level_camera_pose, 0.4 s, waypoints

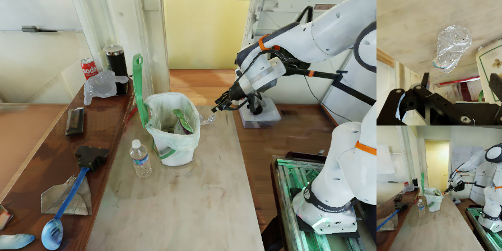R 126 614 767, -72 69 7, -28 -19 -94, 88. Camera 726, 0 69 72, 100 0 0
R531654442428569507472481406088

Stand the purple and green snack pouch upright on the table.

R527628428445582518449483416076
